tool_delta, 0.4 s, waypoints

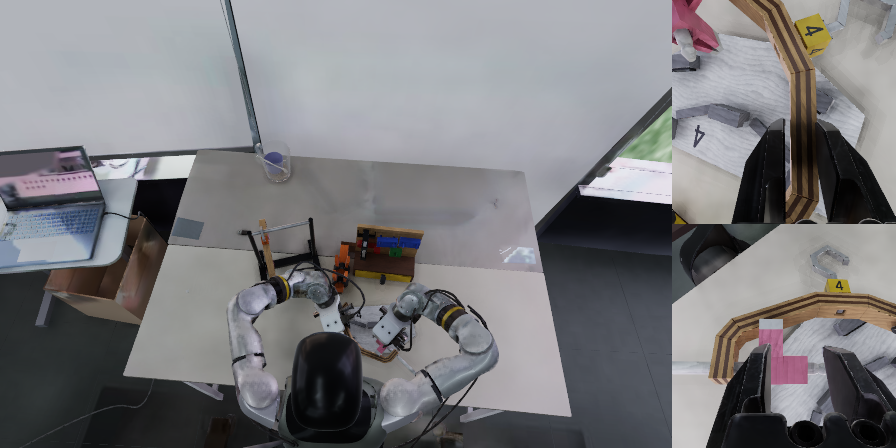R 114 1026 266, -40 85 -34, -72 -7 69, 28. L 21 1062 307, 44 83 -36, -89 33 -31, 14. Camera 1136, 0 86 51, 100 0 0

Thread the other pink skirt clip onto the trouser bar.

R498497464481497487500 L499511494500500499486
